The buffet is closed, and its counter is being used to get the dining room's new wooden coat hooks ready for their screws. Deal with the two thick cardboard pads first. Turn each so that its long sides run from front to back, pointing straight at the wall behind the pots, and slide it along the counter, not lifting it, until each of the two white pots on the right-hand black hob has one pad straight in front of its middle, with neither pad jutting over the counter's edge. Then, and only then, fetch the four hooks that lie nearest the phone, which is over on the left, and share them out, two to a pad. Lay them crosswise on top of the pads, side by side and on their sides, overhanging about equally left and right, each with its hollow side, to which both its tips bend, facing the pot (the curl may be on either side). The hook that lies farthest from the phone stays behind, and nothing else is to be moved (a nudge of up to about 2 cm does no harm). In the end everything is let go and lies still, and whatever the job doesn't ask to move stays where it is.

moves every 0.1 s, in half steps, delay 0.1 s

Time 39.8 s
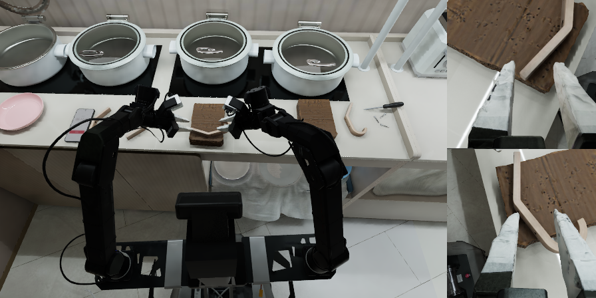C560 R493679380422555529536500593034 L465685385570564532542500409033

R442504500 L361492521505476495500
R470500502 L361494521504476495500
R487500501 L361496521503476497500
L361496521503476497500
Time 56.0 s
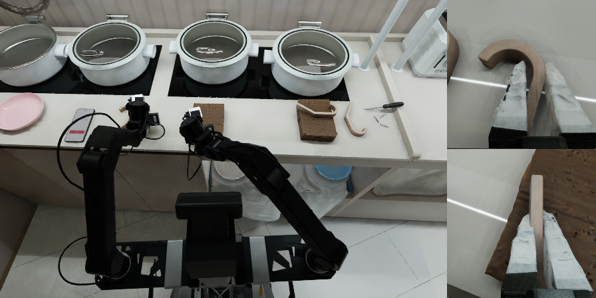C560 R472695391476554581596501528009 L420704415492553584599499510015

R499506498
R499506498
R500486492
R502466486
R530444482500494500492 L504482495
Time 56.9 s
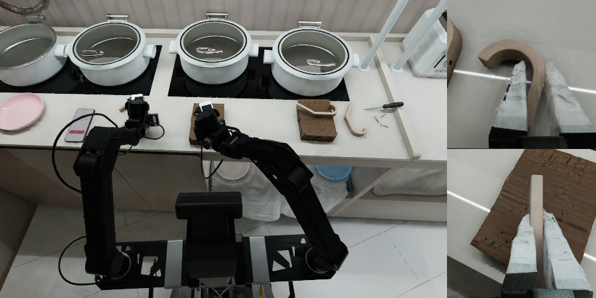C560 R484684387467553578593502538009 L421700411492558581600500510015

R654512500497482497492 L584396468509544496490
R650504499499482498492 L611442469505556497490
R649498501500484500492 L615476475504560499490
R649498503502484501492 L619492478502562501490
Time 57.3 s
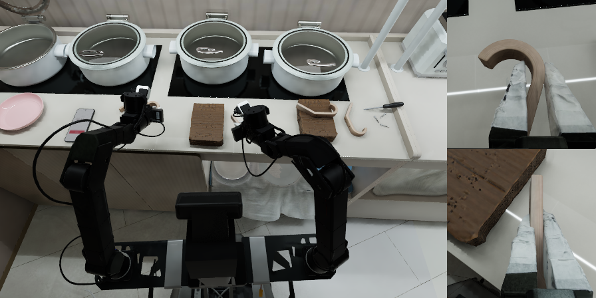C560 R513686388457555571586500552009 L439685405519554582598499478015

R649500503500484500492 L616498479500560500490
R648502505500484500492 L618498482501560498490
R648500505500484500492 L619498484502562499490
R648500505500484500492 L619500484502562501490
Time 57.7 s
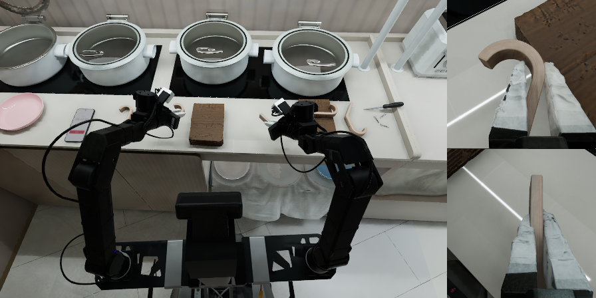C560 R541686388446554564577500564009 L463685400553554565578499438015

R650500507500484500492 L619500484500560500490
R638498510500486500492 L612500486501556498490
R628500510498488501492 L603502488501552498490
R595498508499492502492 L575504492500538500490
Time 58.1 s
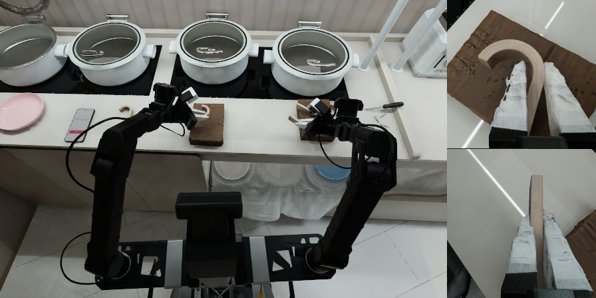C560 R568687388438555556567500575009 L485685395575554538545500411015

R571496508500496500492 L555504497500528500490
R532496503 L527500501500514500490
R509494505 L509498507
R497496503
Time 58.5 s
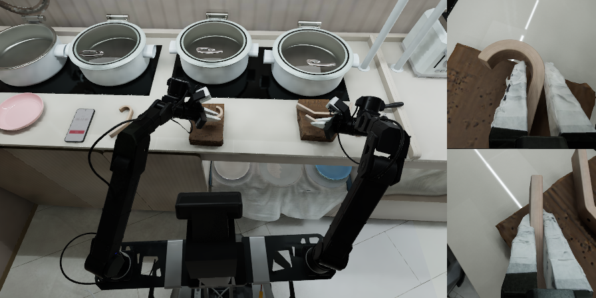C560 R581687389437555554565501576009 L495686394580555525530499405015

R496496501 L499494502
R496496501 L499494502
R496498499 L499492502
R496498501 L499492502
R496498501 L499494502
R496498499 L499492502
R496498499 L499492502
R496498501 L499492502
R496498501 L499492502
R496498499 L499492502
R496498499 L499492502
R496498501 L499492502
R496498501 L499492502
R496498499 L499494502
R496498499
R496498499
R496498501
R496498501
R496498501
R496498499
R496498499
R496498499
R488510507 L510512507
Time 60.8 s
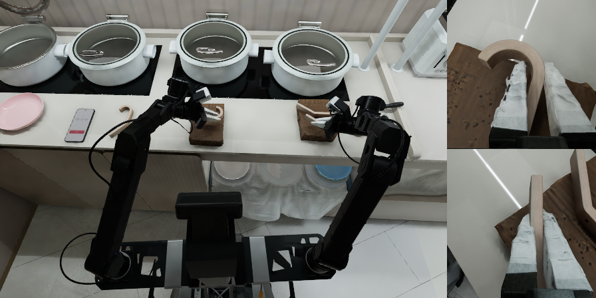C560 R581687389437555554565501576009 L495686394580555524530499405015

R482524513 L521524514
R480536513 L525536513
R483542508 L523548509
R488536505 L513544506
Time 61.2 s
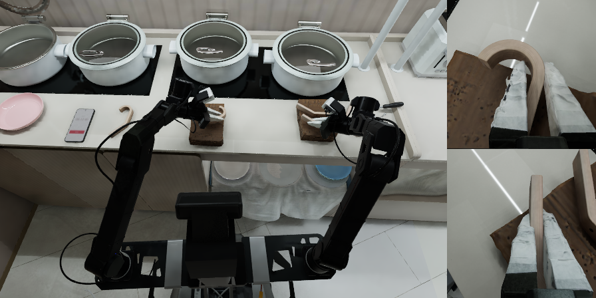C560 R579691392436555554565499576009 L498689396581554525529500404015

R491530502 L507536504
R496516501500498500526 L502524501498498499520
R496506499500498500526 L501512498498498499520
R498502501500500500518 L501506498499500502515
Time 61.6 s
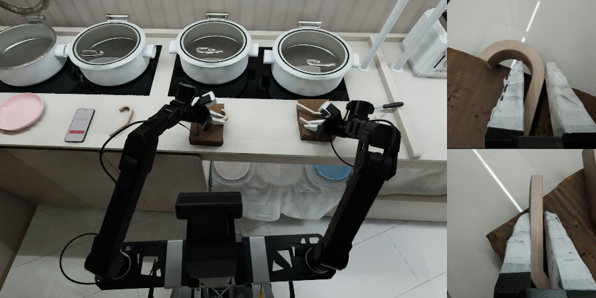C560 R578696392436555554564500577023 L499694398581553525529500404025

hold
hold
hold
hold
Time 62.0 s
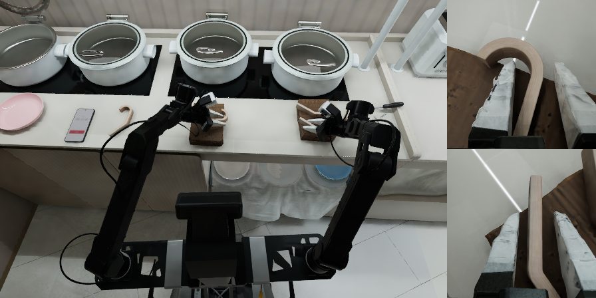C560 R578695392436555554564499577034 L499694397581553525529500404033

hold
hold
R503482497 L494482498
R506464493 L490466497
R527430479502500501540 L465444492501496498500
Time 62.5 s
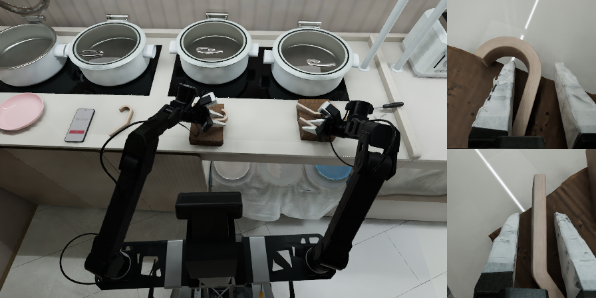C560 R577695391436555553564502577034 L499694397580555524529499404033

R545406467504500499540 L439426487501492498500
R563400460504502499533 L397440496502476499500
R565408456504502499514 L372462505502462499500
R554430465502504501505 L359486506500454500500
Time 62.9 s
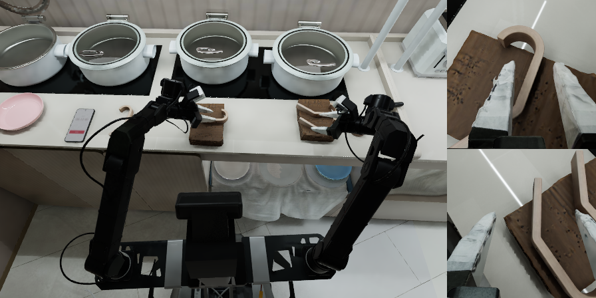C560 R585680384435555552563501578078 L486685396578554533539500408033

R540448476 L359490507500454500500
R520472489 L362490504500454500500
R507488496 L361490506502454499500
R502498499 L361490506502454499500
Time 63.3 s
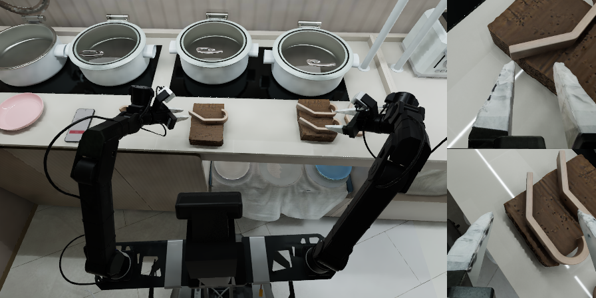C560 R592671380436555554565500576081 L459684398563554555566499425033

L360494508500454500500
L362494509500454500500
L363494507502454501500
L363496507502454501500
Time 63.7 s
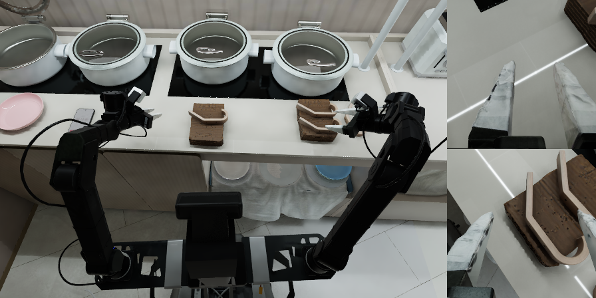C560 R592671380436555554565500576081 L432684401542554572586500450033

L361496506501452498500
L375504508501458498500
L389510510500464500500
L432526512500476500500
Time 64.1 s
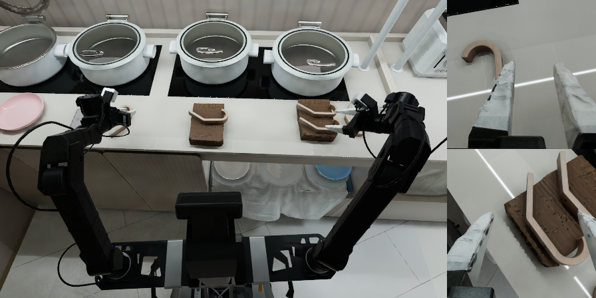C560 R592671380436554554564500577081 L407684403519554582597500478033

L469540514500488500500
L493534509
L498522501
L500506500
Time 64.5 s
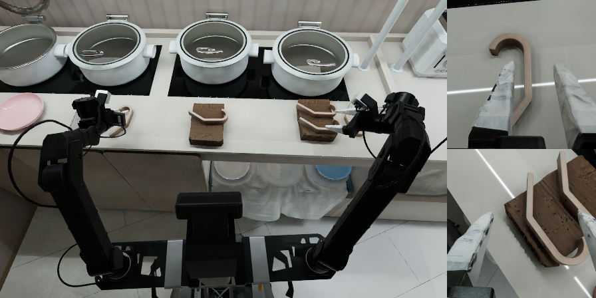C560 R592671380436554554564500577081 L400688405512553584599500486033

hold
hold
L500516506
L500532515
L501556519496498499500
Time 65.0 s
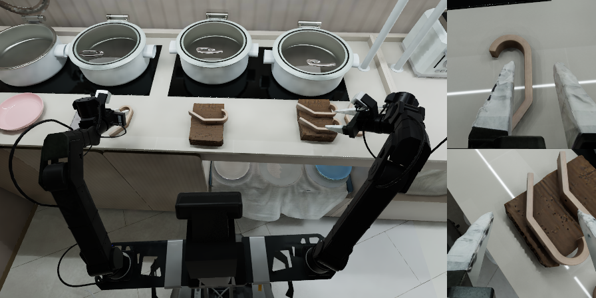C560 R592671380436554554564500577081 L400688406512552584599501486033

L503570520
L502566515
L502558509
L501550504
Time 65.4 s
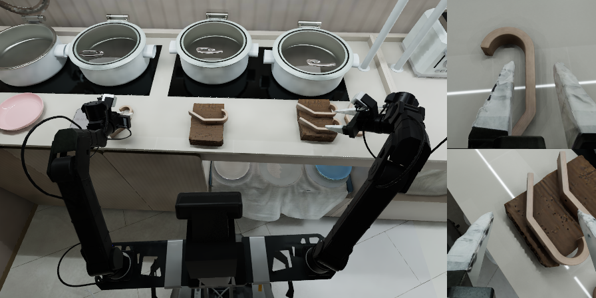C560 R592671380436554554564500577081 L400698410511553584599500486033

L501542502
L502528501499498498467
L500514500499498498467
L501506498500500500481
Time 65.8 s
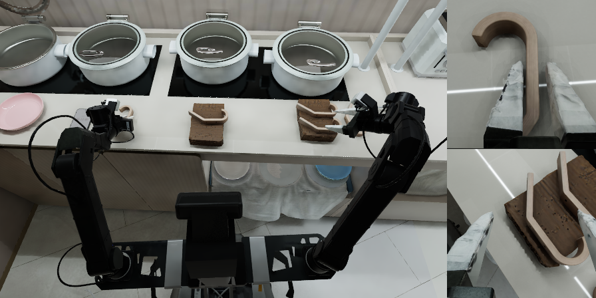C560 R592671380436554554564500577081 L400704410511553584599500487014

L501504498500500500491
L501504498498500499491
L501504498498500499491
L501504498
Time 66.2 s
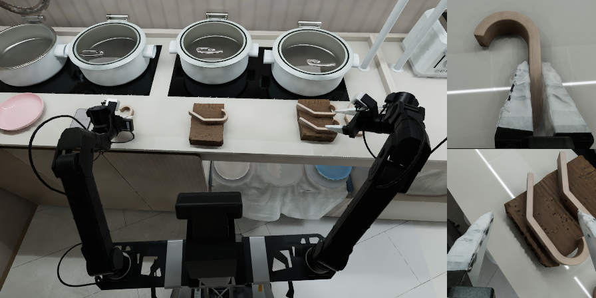C560 R592671380436554554564500577081 L400704410511553584599500487010

L501504498
L500504500
hold
L499486496
L500470492
L498434479
L496400470
L531386463508518500491
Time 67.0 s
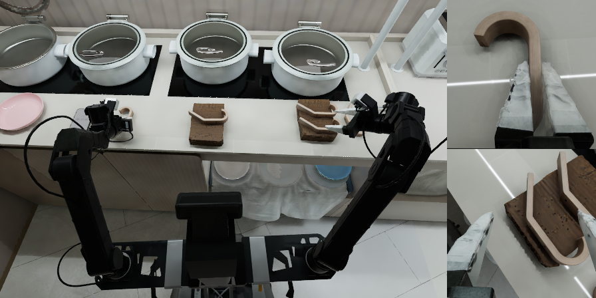C560 R592671380436554554564500577081 L401700407511557581599498487009

L565396456508536500491
L598440457504550501491
L619474463502558499491
L626490467502560499491
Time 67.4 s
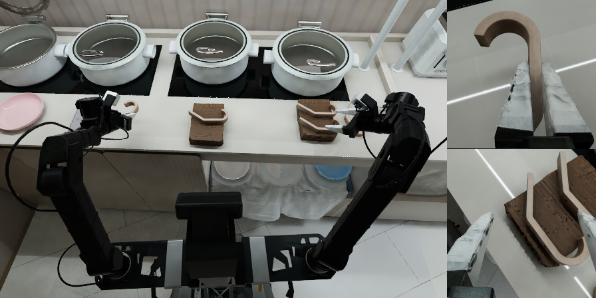C560 R592671380436554554564500577081 L415685399533554577592500461009

L624500467500560500491
L624498467501560498491
L624502467499560498491
L623504469498560499491
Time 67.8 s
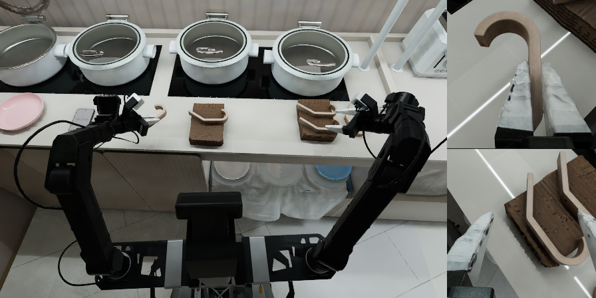C560 R592671380436554554564500577081 L440685391562554556567500426009

L625504469498560499491
L625504469498560499491
L625506469498560499491
L616508473499554498491
